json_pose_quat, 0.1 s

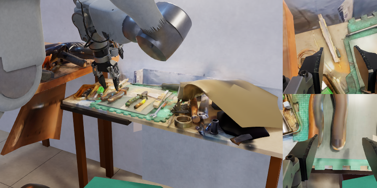R 485 40 68, 29 -3 -96, 1 -100 3, 53. L 650 109 143, 49 -3 -87, -17 -98 -7, 33. Camera -412 -573 474, 82 44 -37, 48 -88 0
{"right": {"position": [0.485, 0.040, 0.068], "rotation": [0.014, 0.989, 0.006, 0.148], "gripper": 0.053}, "left": {"position": [0.650, 0.109, 0.143], "rotation": [0.010, -0.963, 0.091, -0.253], "gripper": 0.033}}

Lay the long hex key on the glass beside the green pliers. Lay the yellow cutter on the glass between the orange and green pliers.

{"right": {"position": [0.484, 0.013, 0.084], "rotation": [0.011, 0.989, 0.019, 0.149], "gripper": 0.050}, "left": {"position": [0.664, 0.114, 0.124], "rotation": [0.013, -0.966, 0.042, -0.254], "gripper": 0.032}}
